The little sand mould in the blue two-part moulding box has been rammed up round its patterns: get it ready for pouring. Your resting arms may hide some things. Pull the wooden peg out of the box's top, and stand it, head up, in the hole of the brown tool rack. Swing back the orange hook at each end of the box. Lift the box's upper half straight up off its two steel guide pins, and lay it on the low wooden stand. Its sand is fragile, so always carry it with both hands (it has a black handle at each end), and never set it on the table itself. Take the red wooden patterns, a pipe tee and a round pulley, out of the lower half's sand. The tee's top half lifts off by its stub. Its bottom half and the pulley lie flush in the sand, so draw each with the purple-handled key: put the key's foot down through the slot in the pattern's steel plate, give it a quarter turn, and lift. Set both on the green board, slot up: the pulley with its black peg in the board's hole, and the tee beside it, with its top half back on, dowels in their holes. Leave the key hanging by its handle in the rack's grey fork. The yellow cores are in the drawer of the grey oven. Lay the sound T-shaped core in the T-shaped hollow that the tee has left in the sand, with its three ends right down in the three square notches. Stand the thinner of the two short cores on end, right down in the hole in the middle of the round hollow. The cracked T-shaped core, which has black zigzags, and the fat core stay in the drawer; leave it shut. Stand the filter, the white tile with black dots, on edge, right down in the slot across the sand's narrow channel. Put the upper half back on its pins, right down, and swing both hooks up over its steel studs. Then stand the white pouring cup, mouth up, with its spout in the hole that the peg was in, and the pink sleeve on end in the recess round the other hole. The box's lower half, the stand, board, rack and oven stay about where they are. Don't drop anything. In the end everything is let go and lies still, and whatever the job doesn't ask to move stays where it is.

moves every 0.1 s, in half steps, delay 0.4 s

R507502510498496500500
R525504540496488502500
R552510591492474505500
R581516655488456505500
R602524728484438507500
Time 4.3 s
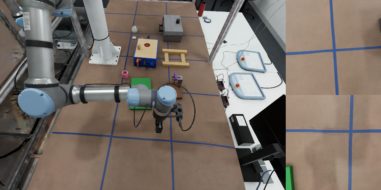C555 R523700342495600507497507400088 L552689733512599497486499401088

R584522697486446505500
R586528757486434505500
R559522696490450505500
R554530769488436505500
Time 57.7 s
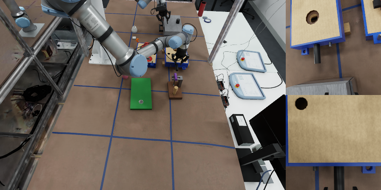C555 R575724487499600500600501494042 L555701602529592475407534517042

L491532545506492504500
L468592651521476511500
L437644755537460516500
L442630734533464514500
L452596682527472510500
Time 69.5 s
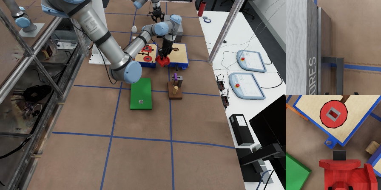C555 R542709486485599492582517554029 L545722640524597499403524503042

R489658427501526490490
R490626439501520492490
R491584459502514496490
R493546478500508498490
R495522490
R496510498
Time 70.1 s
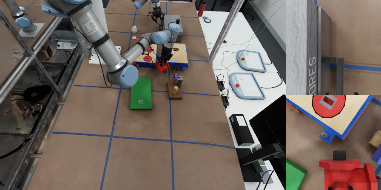C555 R542725479488599494588513546029 L545722640524597499403524503042

R498506500
hold
hold
hold
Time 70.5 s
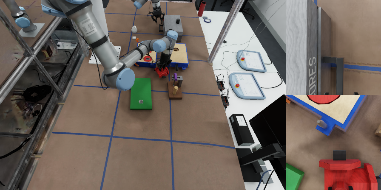C555 R541730476489599494589513543029 L545722640524597499403524503042

hold
R500506502
R500516502
R500524502
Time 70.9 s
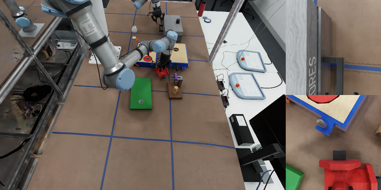C555 R541731476489599494589513543029 L545722640524597499403524503042

R502530502
R502528502
R502524500
R500520500
R500518500
R500512500
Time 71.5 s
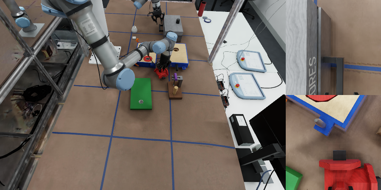C555 R541734476489599494589513543029 L545722640524597499403524503042

R500508500
R500504500500500500514
R500502500500500500514
R500500500500500500514
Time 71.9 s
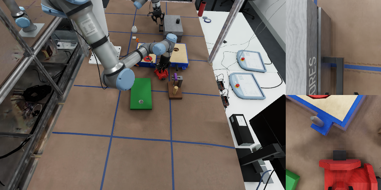C555 R541736476489599494589513543029 L545722640524597499403524503042

R500500500500500500514
R500500500500500500512
hold
hold
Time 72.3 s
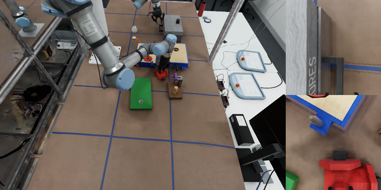C555 R541737476489599494589513543030 L545722640524597499403524503042

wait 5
R500488500
R500476500
R500472500
R502462500502500500540
R502458500502500500540
R502462500502500500540
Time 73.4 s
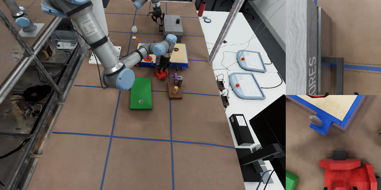C555 R541737476489599494589513543042 L545722640524597499403524503042

R502458498500500500540
R502456498500500500534
R502452498500500500519
R502448500500500498506
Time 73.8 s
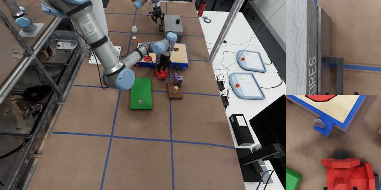C555 R541733476489599495589513543054 L545722640524597499403524503042

R502446502500500498506
R502448504
R502448504
R504448504
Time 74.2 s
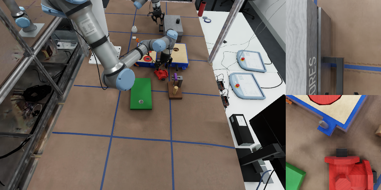C555 R540728475488599494589513543086 L545722640524597499403524503042

R504446502
R502446502
R502444502
R502446502
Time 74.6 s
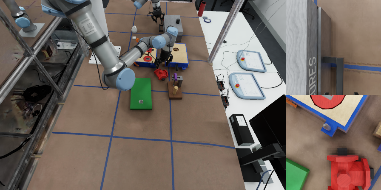C555 R540722476489599494589513543088 L545722640524597499403524503042

R502458502
R502472504
R502482504
R502488504
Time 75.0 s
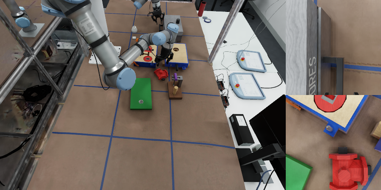C555 R540716476489599494589513543088 L545722640524597499403524503042

R502492502
R502494502
R502494502
R502496502
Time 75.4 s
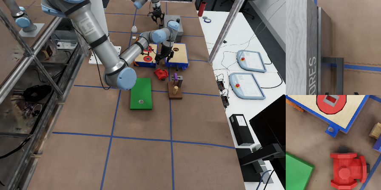C555 R540713476489599494589513543088 L545722640524597499403524503042

hold
hold
hold
hold
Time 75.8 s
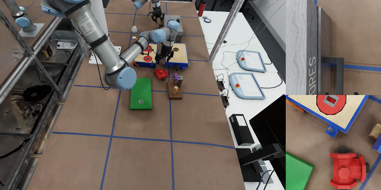C555 R541713476489599494589512543088 L545722640524597499403524503042

hold
R500502498
R504502496500506500500
R507500491500514498500
R513500487498524498500
R517500479498536496500
R522500472496546496500
R526498466496556494500
R531498462495566492500
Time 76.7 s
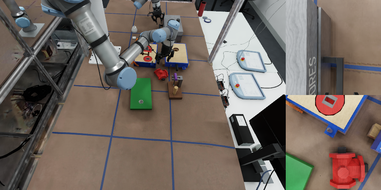C555 R541712476490599495591512541088 L545722640524597499403524503042

R535496458495574492500
R537496453495580492500
R539494449495586492500
R540494445495592490500
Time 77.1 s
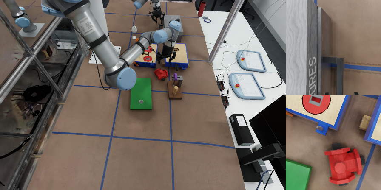C555 R544712473491599495597510522088 L545722640524597499403524503042

R540492443495596490500
R540492441495600492500
R540492439495602492500
R540492439495602492500
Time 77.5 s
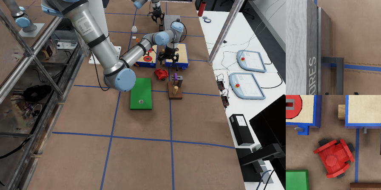C555 R549711468493600496599507488088 L545722640524597499403524503042

R538490439497602492500
R538490439498600494500
R536490441500598494500
R534490442500594494500
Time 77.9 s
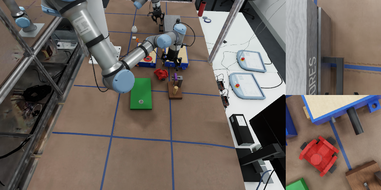C555 R554710461495600497586503449088 L545722640524597499403524503042

R530490444500590494500
R527492448500584496500
R525492450502578496500
R521494456502570498500
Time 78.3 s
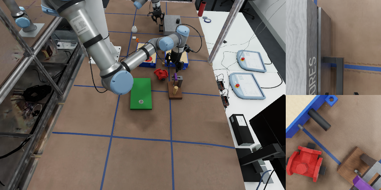C555 R559708454497600498558500418088 L545722640524597499403524503042

R519494461502562498500
R516496465502552498500
R512496471500542498500
R509498479500530498500
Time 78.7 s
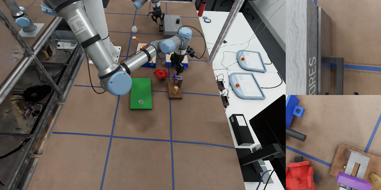C555 R562707448498600499527499404088 L545722640524597499403524503042

R505500486500520500500
R501500490500512500500
R501502492500506500500
R500502494
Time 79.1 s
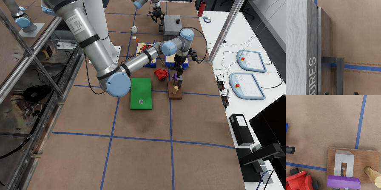C555 R564706445499600500506500400088 L545722640524597499403524503042

R500502496
R500502496
hold
hold
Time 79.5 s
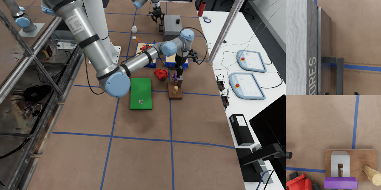C555 R564706444500600500502500400088 L545722640524597499403524503042

hold
hold
hold
R498512502
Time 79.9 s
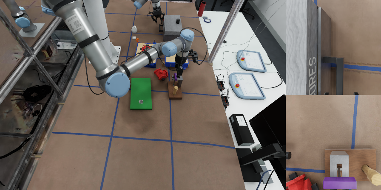C555 R564706444499600500501500400088 L545722640524597499403524503042

R498524502
R498528502
R498536502
R498542502
R498538502
R498540502
R496542502500502500500
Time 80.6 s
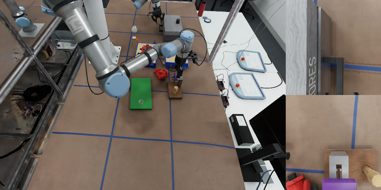C555 R564708443500600500501500400088 L545722640524597499403524503042

R496538502
R498536502
R498532502
R498524502
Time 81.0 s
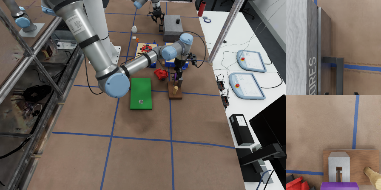C555 R564713443500600500501500400088 L545722640524597499403524503042

R498516502
R498510502500500500460
R498506502500500500460
R498504502500500500460
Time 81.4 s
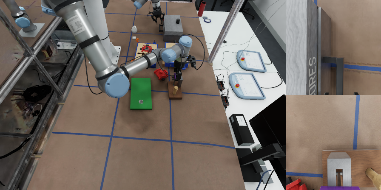C555 R564717443500600500500500400088 L545722640524597499403524503042

hold
R500500500500500500460
R500498500500500500460
R500498500500500500460
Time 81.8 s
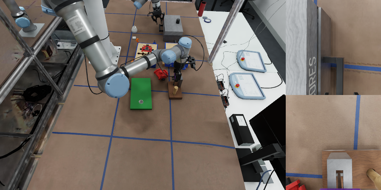C555 R564718444500600500500500400076 L545722640524597499403524503042

R500498500500500500460
hold
hold
hold
